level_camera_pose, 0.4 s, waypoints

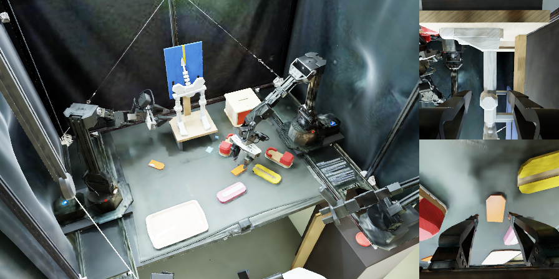R 132 1115 902, -12 97 -21, 64 -8 -76, 51. L -189 981 1076, 91 21 35, -35 0 94, 44. Camera 1153, 0 73 68, 100 0 0
R533779476488597479564492424051 L453745519591521535465500594044

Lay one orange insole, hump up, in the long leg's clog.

R535779475489597479564490424051 L453745519592521534465500594044
